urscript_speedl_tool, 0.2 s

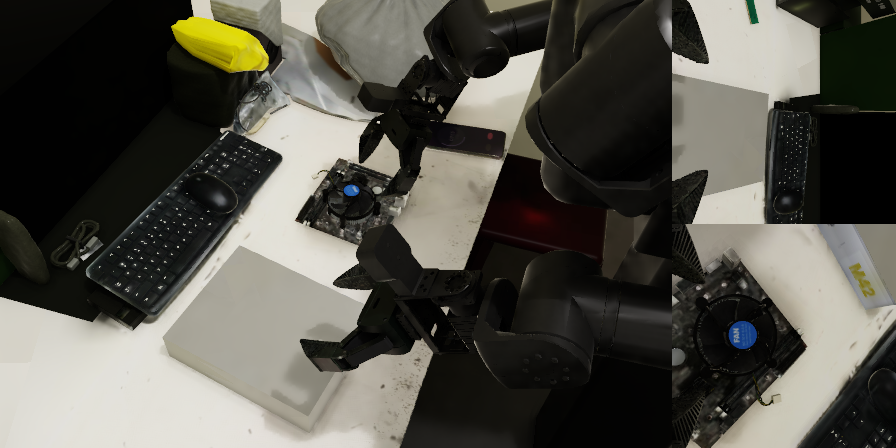R 63 916 865, -46 87 -19, -38 0 92, 95. L -32 751 478, -74 57 36, 43 -2 90, 95. Camera 971, 0 76 64, 100 0 0

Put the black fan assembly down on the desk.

speedl(in_tool([0.029, -0.003, 0.098, 0.00, 0.00, 0.00]), a=5) # right
rq_move(0) # right
speedl(in_tool([0.000, 0.000, 0.000, 0.00, 0.00, 0.00]), a=5) # left
rq_move(0) # left
